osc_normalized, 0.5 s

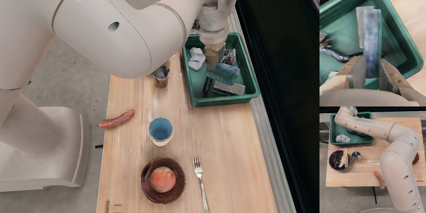R 737 135 146, 24 -13 -96, -50 -87 0, 20. Camera 502 -329 754, 4 45 -89, 100 -7 0

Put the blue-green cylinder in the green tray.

[0.303, 0.180, -0.214, 0.010, 0.007, 0.265, 1.00]
